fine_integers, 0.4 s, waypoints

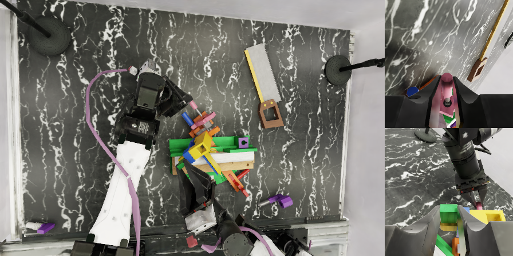R 322 103 176, 76 65 0, 60 -70 39, 22. L 507 81 65, 44 -56 -70, 45 -54 71, 13. Camera 458 179 723, -6 -18 -98, 2 -98 18
32195,10316,17647,-17696,-10895,-20603,2153,50710,8127,6472,22348,7949,3176,1337

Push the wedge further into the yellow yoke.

31640,10962,16872,-17767,-11759,-21219,1438,50714,8116,6490,22341,7940,3177,0
